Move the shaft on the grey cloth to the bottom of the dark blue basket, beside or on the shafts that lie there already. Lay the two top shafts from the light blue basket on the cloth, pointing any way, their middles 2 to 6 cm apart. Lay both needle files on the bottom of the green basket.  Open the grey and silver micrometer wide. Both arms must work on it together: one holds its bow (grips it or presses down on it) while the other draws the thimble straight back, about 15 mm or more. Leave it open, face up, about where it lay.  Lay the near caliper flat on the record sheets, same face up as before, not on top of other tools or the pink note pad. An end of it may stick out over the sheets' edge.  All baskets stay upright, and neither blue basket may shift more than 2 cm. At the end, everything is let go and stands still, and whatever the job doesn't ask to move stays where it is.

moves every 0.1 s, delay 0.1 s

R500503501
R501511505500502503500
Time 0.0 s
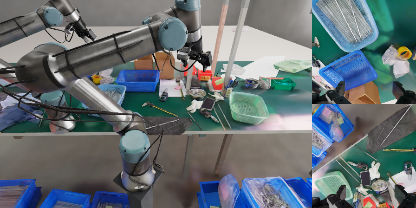C534 R542576433526588540418499558088 L393572539529587539417502556087

R503525510499504506500
R503542517498506510500
R502560524497508513500
R498578531496511516500
R491594536494513518500
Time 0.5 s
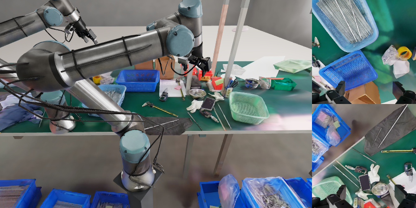C534 R543584437522590537421494561088 L393572539529587539417502556087

R481607540492515519500
R470617541490517519500
R473592531492513514500
R464597529490514513500
R455600525489515512500
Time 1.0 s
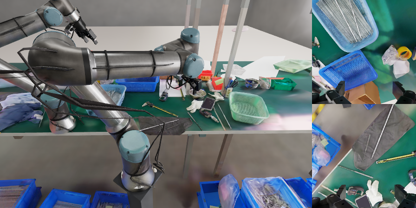C534 R538614448509595528433485573088 L393572539529587539417502556087

R444608521487516512500
R435613516485517510500
R447587509488513507500
R444583503488513505500
R443577497488512504500
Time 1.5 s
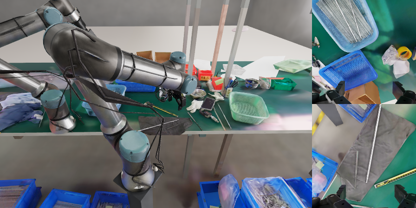C534 R522644454502599515447488584088 L393572539529587539417502556087

R442575492488512503500
R444569489488511502500
R452558487490510501500
R464542489492507500500
R476527492495505500500
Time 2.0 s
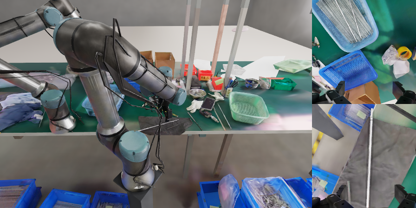C534 R506665453500600503458497591088 L393572539529587539417502556087

R486516495497503500500
R493508497
R497504498
R498502499
hold
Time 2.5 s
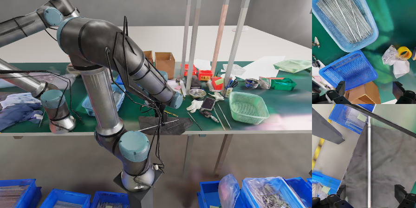C534 R502670451500600500461500592088 L393572539529587539417502556087

hold
hold
R500502499500500500460
R500503500500500500460
R500504500500500500460
R500504500
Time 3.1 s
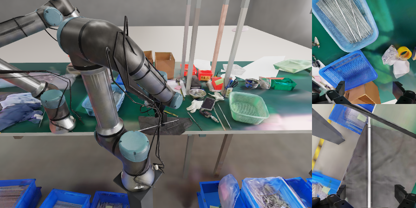C534 R502671451500600500461500592083 L393572539529587539417502556087

R500504500500500500460
R500504500500500500460
R500504500500500500469
R500504500500500500470
R500504500500500500476
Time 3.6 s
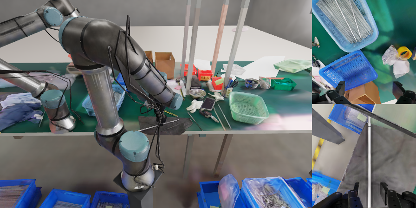C534 R502672451500600500461500592035 L393572539529587539417502556087

R500504500500500500489
R500505500
R500505500
R500505500
R500504500
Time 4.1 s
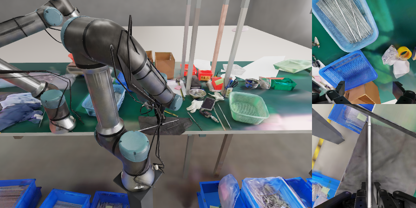C534 R502673451500600500461500592018 L393572539529587539417502556087

R500504500
R500503500
R500503500
R500503500
R500503500
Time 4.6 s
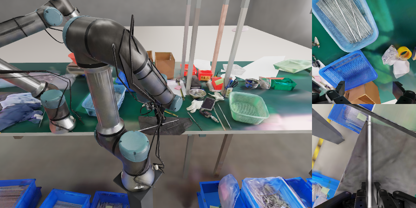C534 R502674451500600500461500592018 L393572539529587539417502556087

R500503500
R500502500
R500502500
R500502500
R500502500
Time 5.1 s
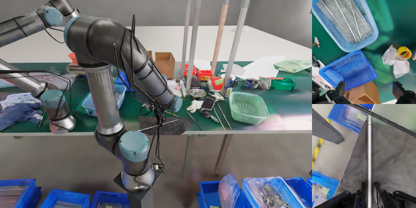C534 R502675451500600500461500592018 L393572539529587539417502556087

R500503500
R500503500
R500503500
R500500500
hold
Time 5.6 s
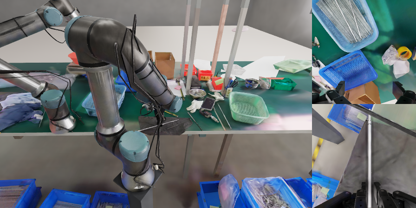C534 R502675451500600500461500592018 L393572539529587539417502556087

hold
R500498499
R499497499
R499496499
R500496499
R501496500
R501498501
R501499501
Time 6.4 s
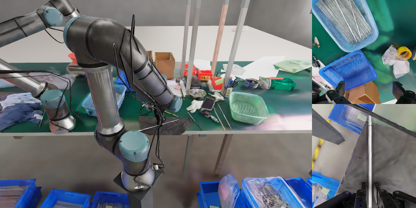C534 R501675451500600500461500592018 L393572539529587539417502556087

R502501501
hold
hold
hold
hold
hold
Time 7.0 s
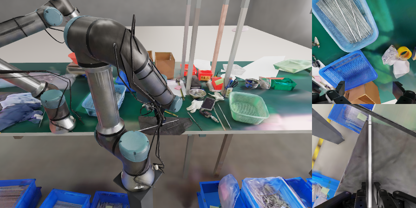C534 R502675451500600500461500592018 L393572539529587539417502556087

R500500500500500500482
R499500500500500500482
R499499500500500500482
hold
R499499500500500500492
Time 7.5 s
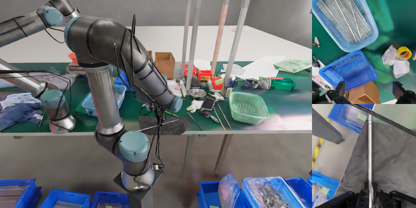C534 R502675451500600500461500592007 L393572539529587539417502556087

R499499500500500500494
R499499500500500500494
R500499500500500500494
R499489505
R497479509
R493467524
R489458537
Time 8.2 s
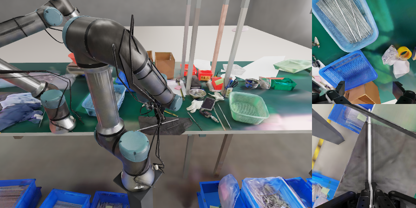C534 R501673452500600500461500592006 L393572539529587539417502556087

R485453549
R483449557
R481448561
R480448563
R480448564
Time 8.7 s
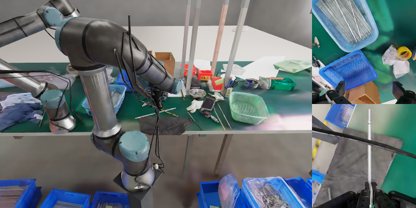C534 R497659466500600500461500592006 L393572539529587539417502556087

R479449564
R484461549
R489474533
R494486519
R497493510
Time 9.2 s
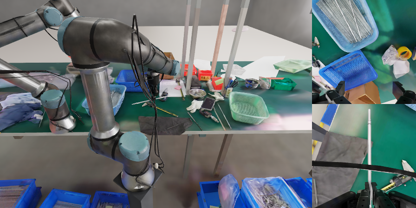C534 R492646482500600500461500592006 L393572539529587539417502556087

R499497505
R500499503
hold
hold
hold
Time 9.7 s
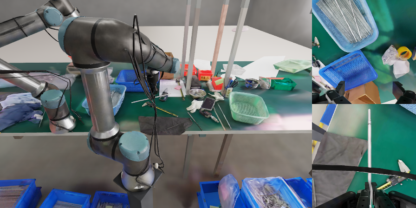C534 R492645484500600500461500592006 L393572539529587539417502556087

R500500504
R501497513
R501493527501500500494
R501488545502500500494
R501484564503501500494
R499482582504501500494
R496481598505501501494
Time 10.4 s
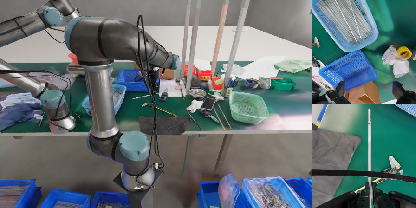C534 R492642494500600501461499592006 L393572539529587539417502556087

R491482611506501501494
R485484620506502501494
R478487626507502502494
R471492629507502502494
R475496598505501502494
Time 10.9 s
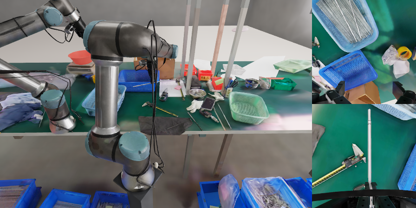C534 R489637527499600507463493592006 L393572539529587539417502556087

R470500597505501502494
R464504595505501502494
R457508598505501503494
R451512598505501503494
R447516592505501503494
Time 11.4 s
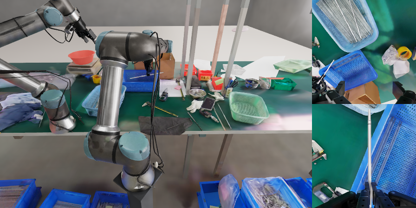C534 R480637558497599513464487592006 L393572539529587539417502556087

R446518583505501503494
R449519571505501503494
R453518558504501503494
R461516545503501502494
R471512531
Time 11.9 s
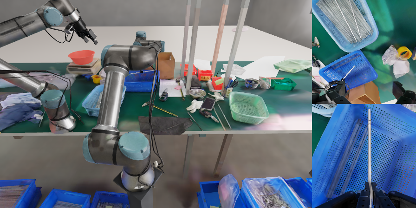C534 R465642582494598518465481592006 L393572539529587539417502556087

R481508519
R489505510
R494503505
R497501502
hold
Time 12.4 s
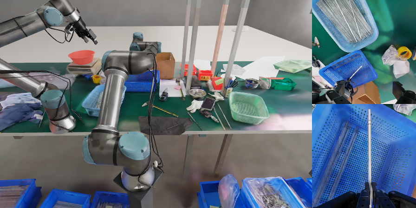C534 R459644589493598519466480592006 L393572539529587539417502556087

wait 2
R501519502
R503560505
R505600504
R505611502500501501494
R505589500
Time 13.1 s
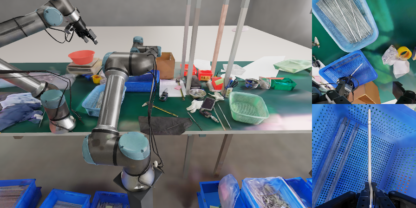C534 R459655590493598519466480592006 L393572539529587539417502556087

R504560498
R502533498
R502517499
R501508499
R501505499
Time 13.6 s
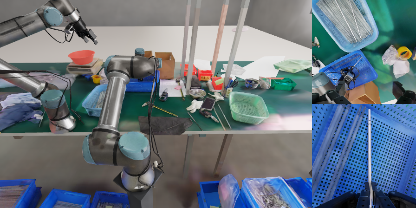C534 R460673590493598520467479592006 L393572539529587539417502556087

R501503499
R501502499
R501501500
R501501500
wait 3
R501500500500500500514
R501500500500500500512
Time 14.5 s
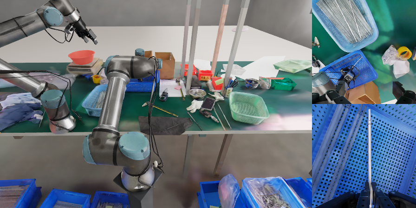C534 R460674590493598519467479592006 L393572539529587539417502556087

R501499500500500500512
R500499500500500500512
R500488500500500500508
R500476500
R501456497
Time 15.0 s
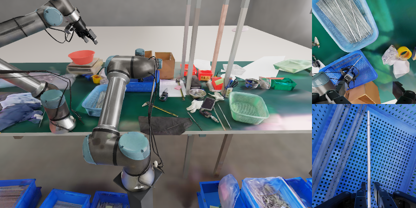C534 R460674589493598519467480592018 L393572539529587539417502556087

R503439495
R509431483
R515430471
R520434458
R524439449
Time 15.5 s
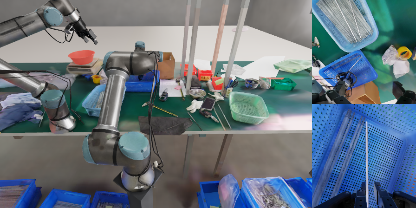C534 R462658586493598519467479592018 L393572539529587539417502556087

R527442444
R528444442
R521458455
R514471469
R508483482
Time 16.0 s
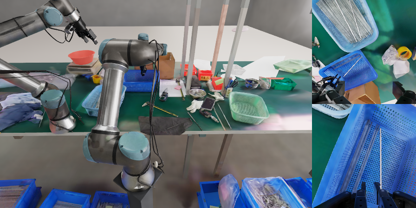C534 R470642571493598519467480592018 L393572539529587539417502556087

R504490491
R502494495
R500496498
R500496499
R499497499
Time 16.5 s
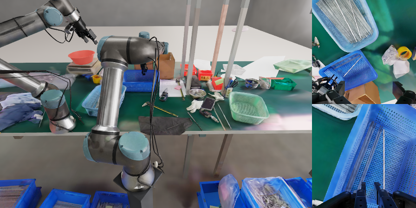C534 R471639568493598519467480592018 L393572539529587539417502556087

R500497499
R499497499
R500497500
R500497500
R500497500
R499497500
R499497500
R499497500
R499497500
R499497500
R499497500
R499497500
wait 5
R505502498
R518504491500499499500
R536508479499499498500
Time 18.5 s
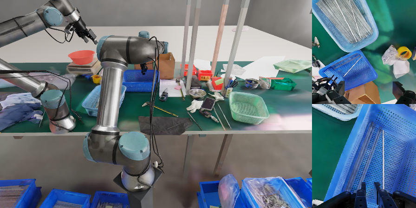C534 R471638567493598519467479592018 L393572539529587539417502556087

R559513463498498497500
R579518446497498496500
R596523427496497495500
R578520438497498496500
R584523422496497496500
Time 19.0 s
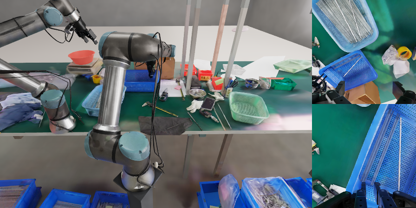C534 R489642556495598517465482592018 L393572539529587539417502556087

R586527406495496496500
R569523421496497497500
R572528402495496497500
R570532386495496497500
R554527406495497497500
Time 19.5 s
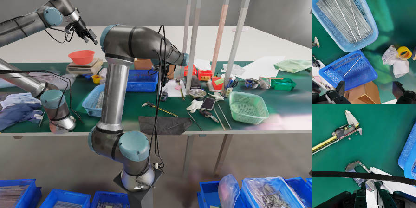C534 R512649531499599513461488591018 L393572539529587539417502556087

R552531389495496498500
R545534378494496498500
R533528401495497499500
R527531390495496499500
R518533385495496499500
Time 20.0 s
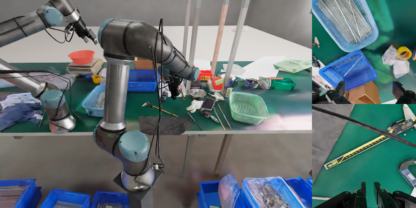C534 R528658498501600508457493590018 L393572539529587539417502556087

R511536379494496500500
R503536380494496500500
R496534392495496501500
R491529410496497501500
R491522434497497501500
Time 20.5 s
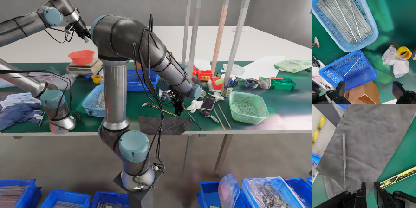C534 R531667465501600502453498588018 L393572539529587539417502556087

R492514457
R495509475
R497505487
R499503493
R499502496
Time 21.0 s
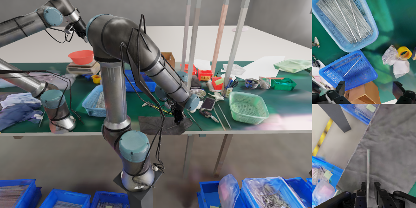C534 R529672452500600500452500587018 L393572539529587539417502556087

R500501498
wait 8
R499502499
R499503499
R499504500
R499504500
R499504500
R499504500
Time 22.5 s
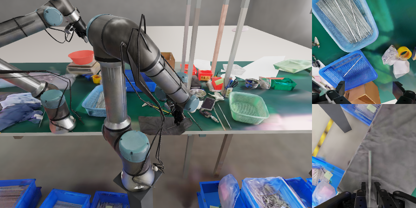C534 R529673451500600500451500587018 L393572539529587539417502556087

R499504500
R499504500
R499504500
R499504500
R499504500
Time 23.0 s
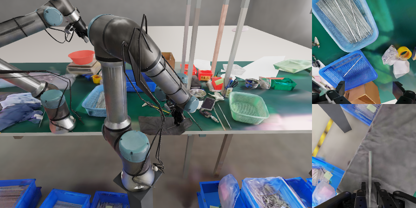C534 R529674451500600500451500587018 L393572539529587539417502556087

R499503500
R499503500
R499503501
R500503501
R500503501
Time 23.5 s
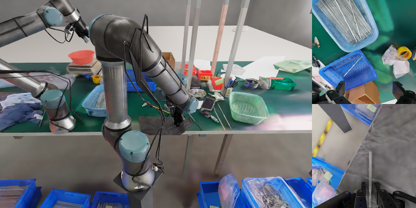C534 R528675450500600500451500587018 L393572539529587539417502556087

R500503501
R500503500
R499503500
R499503500
R500500500
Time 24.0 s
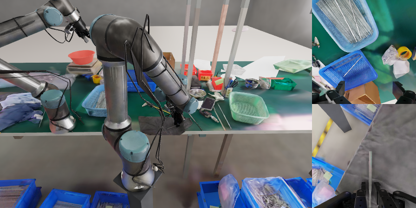C534 R529675451500600500451500587018 L393572539529587539417502556087

hold
R500499500
R499498500
R499497500
R500496500
R501496501
R501496502
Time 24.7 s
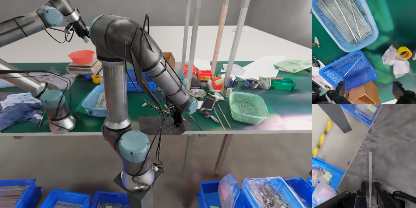C534 R528675450500600500451500587018 L393572539529587539417502556087

R502498502
R501500501
R500502501
R500502501
R500502501
hold
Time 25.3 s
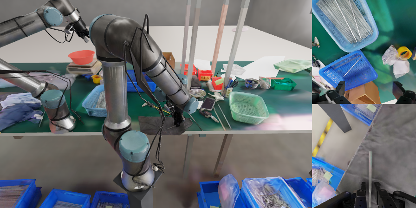C534 R528675450500600500451500587018 L393572539529587539417502556087

hold
hold
R500500500500501500482
R499500500500501500482
R499500500500501500482
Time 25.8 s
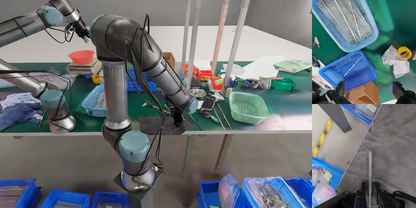C534 R528675451500600500452500588018 L393572539529587539417502556087

hold
R500500500500500500491
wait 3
R505489502
R510479503
R525466507
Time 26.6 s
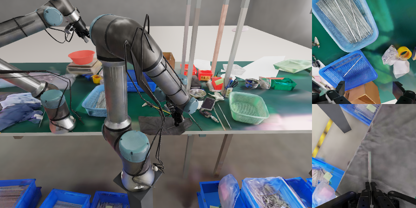C534 R528675451500600500452500588004 L393572539529587539417502556087

R539456511
R551451514
R559448516
R563447517
R564447517
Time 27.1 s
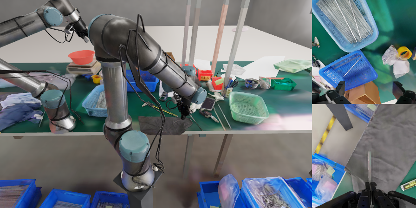C534 R540663454500600500452500588004 L393572539529587539417502556087

R549460513
R534472509
R519484505
R510491502
R505496501
